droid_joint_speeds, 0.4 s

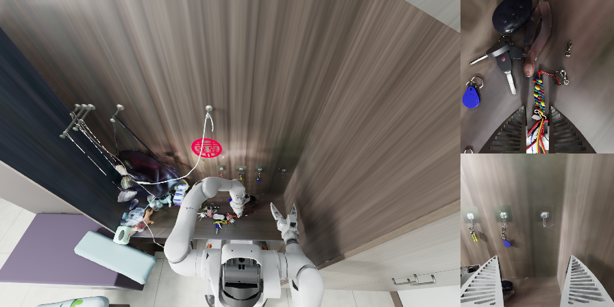R joints -143 5 8 -167 6 -24 6, 360 -258 340, 94 0 -34, -1 -100 -3, 119. L joints -20 -4 141 -70 -126 43 8, 427 5 17, 0 0 -100, -82 -57 0, 39. Camera -121 28 1446, 62 2 -79, 3 -100 -1

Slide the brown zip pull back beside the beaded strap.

[0.00, 0.00, 0.00, 0.00, 0.00, 0.00, 0.00, 0.01, 0.01, -0.01, 0.00, 0.03, 0.01, 0.01, -0.03, 0.77]
